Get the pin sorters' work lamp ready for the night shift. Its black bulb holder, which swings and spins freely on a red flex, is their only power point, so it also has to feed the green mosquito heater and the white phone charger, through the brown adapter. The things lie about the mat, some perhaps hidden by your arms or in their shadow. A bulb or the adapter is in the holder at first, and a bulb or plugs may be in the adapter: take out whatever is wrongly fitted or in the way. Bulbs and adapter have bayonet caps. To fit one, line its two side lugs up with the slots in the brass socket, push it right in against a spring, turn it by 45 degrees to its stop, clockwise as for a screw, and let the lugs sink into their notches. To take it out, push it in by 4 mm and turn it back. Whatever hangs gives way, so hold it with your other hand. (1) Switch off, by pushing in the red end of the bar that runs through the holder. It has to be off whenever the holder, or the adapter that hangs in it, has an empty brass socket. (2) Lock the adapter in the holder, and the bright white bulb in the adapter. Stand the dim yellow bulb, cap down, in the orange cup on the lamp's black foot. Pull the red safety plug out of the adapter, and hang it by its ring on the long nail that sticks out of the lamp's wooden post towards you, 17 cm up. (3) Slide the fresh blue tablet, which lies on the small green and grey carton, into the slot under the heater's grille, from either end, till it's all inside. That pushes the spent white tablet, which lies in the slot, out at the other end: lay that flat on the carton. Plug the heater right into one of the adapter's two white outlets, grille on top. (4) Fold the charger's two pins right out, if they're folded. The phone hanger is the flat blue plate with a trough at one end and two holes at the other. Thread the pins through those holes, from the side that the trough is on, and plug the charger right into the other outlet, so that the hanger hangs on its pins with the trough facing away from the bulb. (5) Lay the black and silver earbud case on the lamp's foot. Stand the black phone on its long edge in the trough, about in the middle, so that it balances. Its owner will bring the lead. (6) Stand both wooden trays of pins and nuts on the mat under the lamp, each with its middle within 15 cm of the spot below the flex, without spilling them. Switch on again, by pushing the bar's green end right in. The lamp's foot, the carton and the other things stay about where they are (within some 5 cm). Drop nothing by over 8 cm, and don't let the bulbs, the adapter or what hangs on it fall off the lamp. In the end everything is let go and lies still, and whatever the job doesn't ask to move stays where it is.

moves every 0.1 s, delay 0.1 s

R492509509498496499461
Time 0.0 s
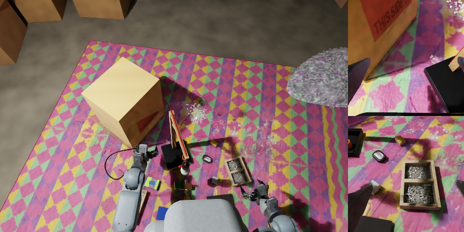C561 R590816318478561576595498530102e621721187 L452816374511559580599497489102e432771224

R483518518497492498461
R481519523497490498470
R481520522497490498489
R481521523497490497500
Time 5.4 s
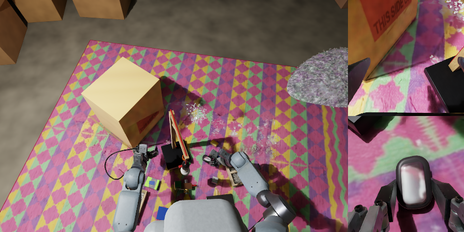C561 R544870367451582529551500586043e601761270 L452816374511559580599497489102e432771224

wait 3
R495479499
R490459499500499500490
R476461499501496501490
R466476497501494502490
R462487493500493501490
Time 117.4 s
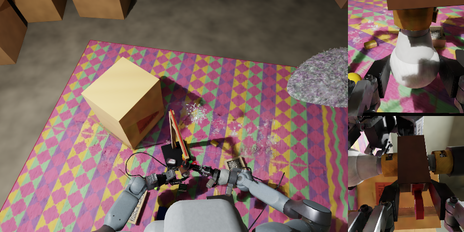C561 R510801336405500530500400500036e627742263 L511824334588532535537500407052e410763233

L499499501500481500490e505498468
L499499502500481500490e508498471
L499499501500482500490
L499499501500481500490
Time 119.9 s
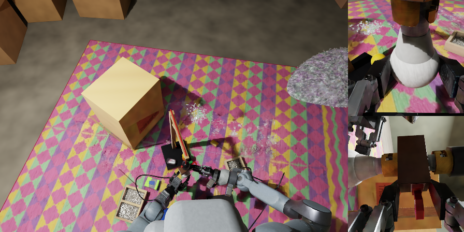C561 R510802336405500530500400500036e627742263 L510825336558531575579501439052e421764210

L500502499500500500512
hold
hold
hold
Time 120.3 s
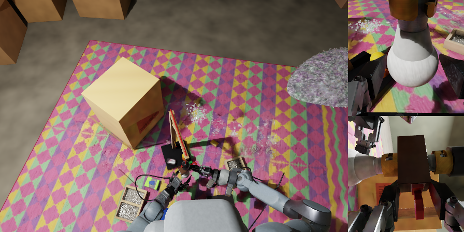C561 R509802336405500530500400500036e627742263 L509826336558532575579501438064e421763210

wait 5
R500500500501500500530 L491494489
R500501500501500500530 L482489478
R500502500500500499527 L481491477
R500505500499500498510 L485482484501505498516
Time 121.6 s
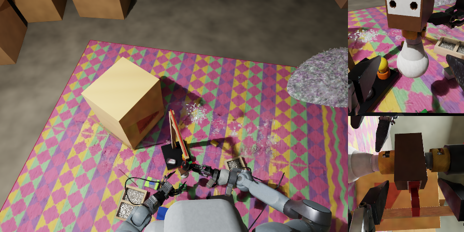C561 R509801336405499530501400500064e627742263 L501814326567525570572498431079e408754206

R501504499 L491472503505510495500
R515504495 L492474502505509495500
R529503491 L492471501505511495500
R532506490 L490474503505509496500
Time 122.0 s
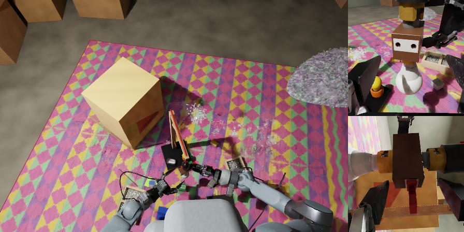C561 R513800335405499530501400500064e629740262 L499802326579514560560497420079e399749212

R529503490496500498483 L491471505505510495500
R529498490493500497483 L494468502505512493500
R523497492494501497487 L493474506505509496500
R513490495491501495500 L508486511503505498500e498504519
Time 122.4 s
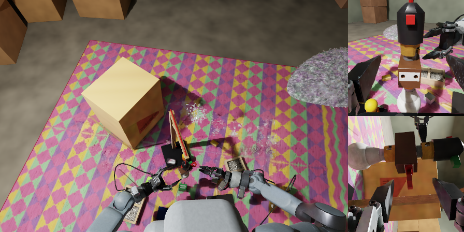C561 R525799332405503531499400505050e635732258 L496789326588503547547498412079e394747219

R507484495485501494500 L523490515502504498500
R504484497490500496500 L521492512501503498500
R502482497490500496500 L521496511
R506481498485501494500 L525501514
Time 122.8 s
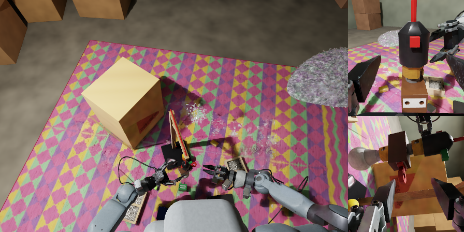C561 R528794331406514531493403522048e641722255 L503786331590500543543499410079e396751225

R509477499483501493500 L519499509
R505478499483501493500 L506499504
R504483499483500494500 L499501501500500501460
R504485500483500495500 L500501501500500501460
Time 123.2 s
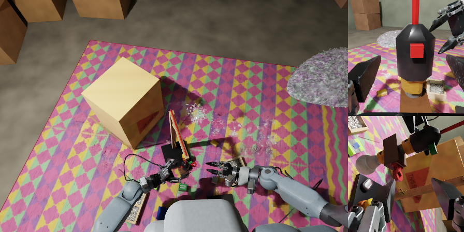C561 R532787331409530528486413547048e645710254 L509785333590500543543499410074e399754227

R504491503483500495500 L500500501500500500460
R503493504483500495500 L500500500500500500460
R502497505483500495500 L499500501500500500462
R502499506483500495500 L499500501500500500463
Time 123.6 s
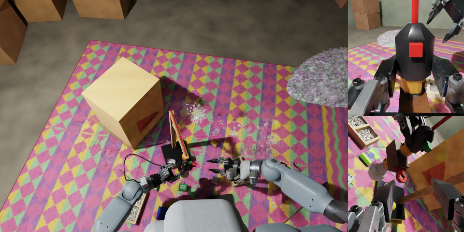C561 R533784332411542519481430569048e646706255 L509786333590500543543499410038e399754227

R501503507482500496500 L500500501500500500463
R502506509482500497500 L500500501500500500463
R501510509482500497500 L500499500500506500490
R502512509482500496500 L500498499500512500490
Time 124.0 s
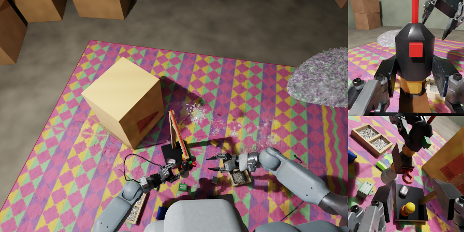C561 R533785333413549506479451585048e644710261 L509786333591500542542499409038e399754229

R501512509481500497500 L499498500501515501490
R501512510481500497500 L499498501501515500490
R501513510481500497500 L500498502501508500490
R501512510482500497500e482521523 L500498503
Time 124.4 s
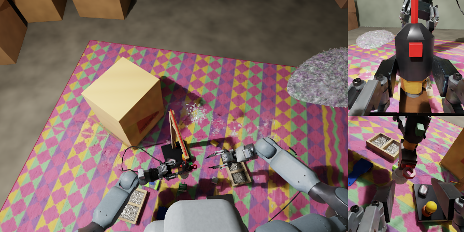C561 R532789336415552492477477595048e639716270 L509786332597500524524499403038e399755238

R497513507487500497500e485518517 L500498502e497497504
R493511504493501499500 L500498502e497497504
R493511499496500499500 L500498502
R494510498497500499500 L500498502
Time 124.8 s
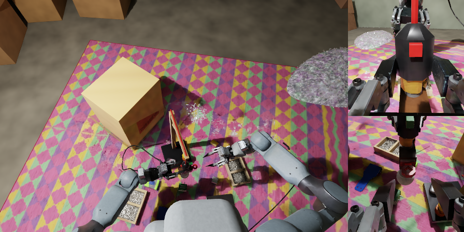C561 R530792338416552484477493597048e634722276 L509786332597500523523499403038e398754239

R495509498497499499500 L499498502
R496508498497500499500 L499498502
R496507498497500499500 L499498502
R496507498 L499498502
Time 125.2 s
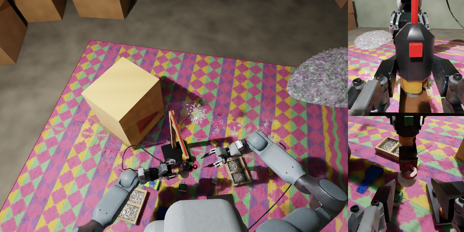C561 R527794338416552482477496597048e632724278 L509786332597500523523499403038e398754239

R496507498497499499500 L499498502
R499505499 L499499501
R500503500 L499499501
R502502500
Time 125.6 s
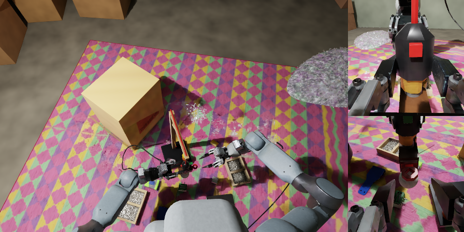C561 R526796337417551480476499597048e631725280 L509785332597500523523500403038e398754239

R501502499
R501502499
R501502499
R501502499
R501502499
R501502499
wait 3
R494504498
R488508496500500501500
R485510494
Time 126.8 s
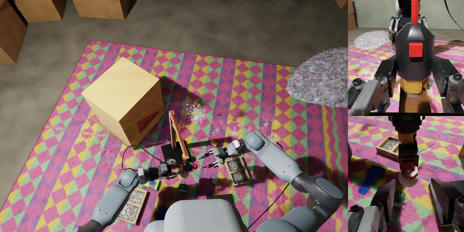C561 R525797337417552480476499597048e630726280 L509785333597500523523500403038e398754239

R487510493
R490507495
R494504496
R495503496
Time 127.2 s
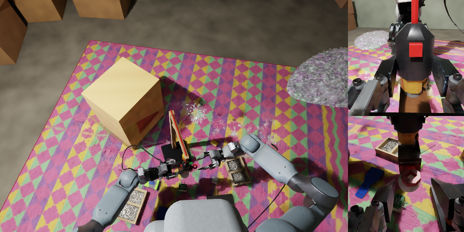C561 R520800336416551480476499597048e629728281 L509785333597500523523500403038e398754239

R494504496
R493504496
R493504496
R493504496500500501500
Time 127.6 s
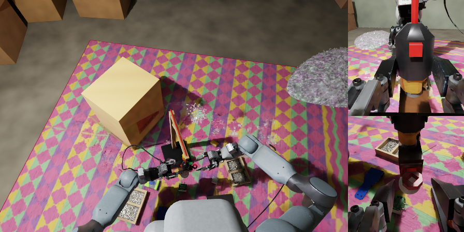C561 R518801335416551480476499597048e628729281 L509785333597500523523500403038e398754239

R494503496
R497502497
R499501498
R499500498500500500460
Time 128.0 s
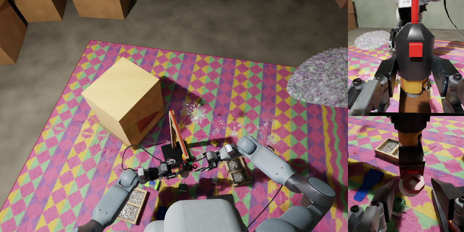C561 R517802334416550480476499597048e627730281 L509785333597500523523500403038e398754239

R499500498500500500460
R499500498500500500462
R500501499500500500475
R500501499500500500475
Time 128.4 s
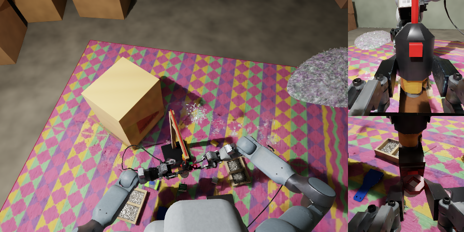C561 R517802334416551480476499597026e627730281 L509785333597500523523500403038e398754239

R500501499500500500475
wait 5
R505500500
R509500501
R512500502
R514501504
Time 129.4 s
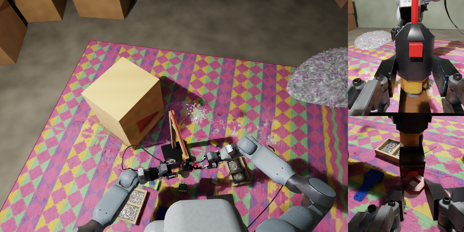C561 R518802334416550480476498597026e628729281 L509785333597500523523500403038e398754239

R514501505
R510500505
R507498505
R507497505
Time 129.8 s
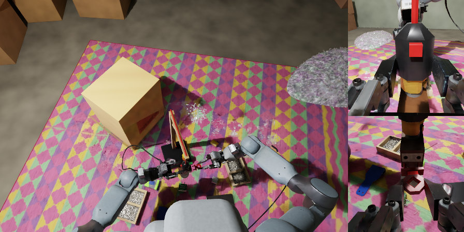C561 R522803335416551480476499597026e629728280 L509785333597500523523499403038e398754239

R508497505
R507497505
R505497505
R502497505
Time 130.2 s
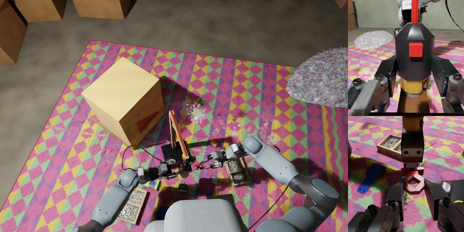C561 R525803335416551480476499597026e629728280 L509785333597500523523499403038e398754239

R501497504
R500496504
R500496503
R500496503
R500496503
R499496503
R499496503
R499497503
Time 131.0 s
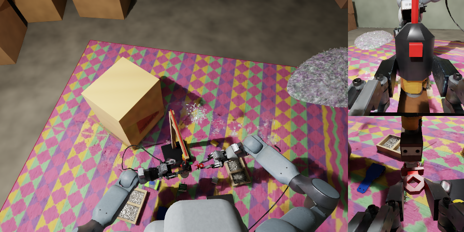C561 R525803336416551480476499597026e629728279 L509785333597500523523499403038e398754239

R500498502
R500499501
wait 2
R493507510506499500490
R486515521512498499490
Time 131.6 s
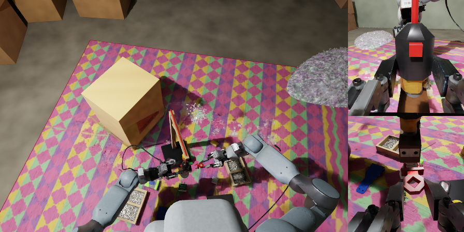C561 R525803337416551481476497597026e629728280 L509785333597500523523500403038e398754239

R481517525515498499490
R482518525515498499490
R483519524514498498490
R482519524514498498490
